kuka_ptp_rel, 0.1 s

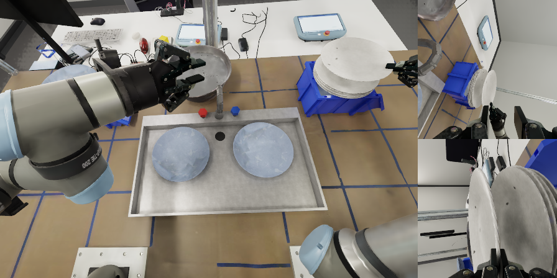R joints 39 -56 77 -72 -25 -43, 670 -612 237, 54 77 -33, -19 -27 -94, 6. L joints -94 -84 -123 0 46 -77, 504 22 426, 59 -74 -32, 30 -17 94, 31. Camera 227 -10 687, 41 4 -91, -2 -100 -6

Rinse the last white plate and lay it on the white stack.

R: GRIP(0.3)
L: GRIP(30.9)
